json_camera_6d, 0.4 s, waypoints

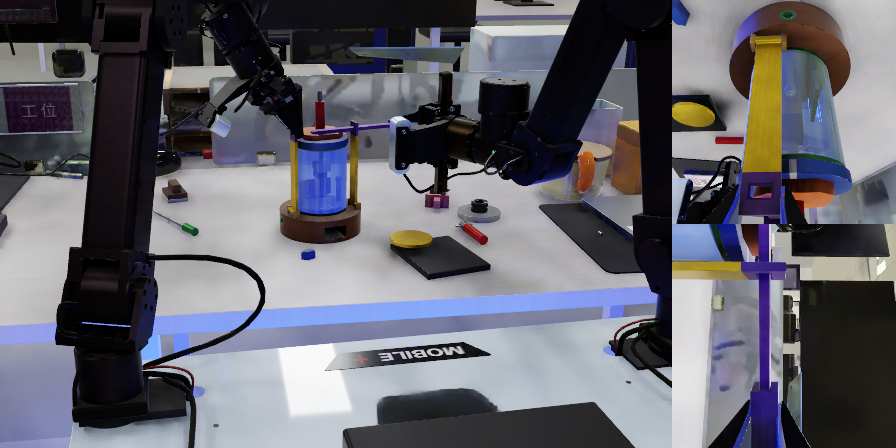R 98 -144 1213, -69 -25 68, 0 -94 -35, 13. L -56 -133 1155, 46 75 48, -36 -33 87, 20. Camera 437, 1 -94 -35
{"right": {"position": [0.098, -0.144, 1.213], "rotation": [-0.721, 0.238, -0.651, 0.003, -0.938, -0.347], "gripper": 0.013}, "left": {"position": [-0.056, -0.133, 1.155], "rotation": [-0.808, 0.578, -0.117, -0.363, -0.331, 0.871], "gripper": 0.020}}

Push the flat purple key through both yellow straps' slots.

{"right": {"position": [0.086, -0.143, 1.209], "rotation": [-0.717, 0.237, -0.655, 0.005, -0.938, -0.346], "gripper": 0.000}, "left": {"position": [-0.056, -0.133, 1.155], "rotation": [-0.808, 0.578, -0.118, -0.363, -0.330, 0.871], "gripper": 0.018}}
